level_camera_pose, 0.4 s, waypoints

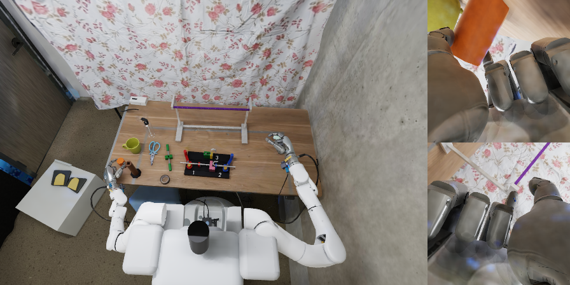R 306 1071 667, -84 29 46, -53 -30 -79, 22, tips -60 -145 235, -56 -175 235, -29 -143 139, -8 -144 135, 11 -149 126. L -610 1364 653, 32 50 80, -93 0 37, 41, tips -67 142 222, -68 196 223, -33 154 124, -12 156 120, 8 162 113. Camera 1420, 0 86 51, 100 0 0
R576768417416529546447470421022t500500500i500500500m500500500r500500500l500500500 L347841413532550580407500537041t500500500i500500500m500500500r500500500l500500500

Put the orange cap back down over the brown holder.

R577768417416529546447470421024i500501500 L353802408546551573416500554000
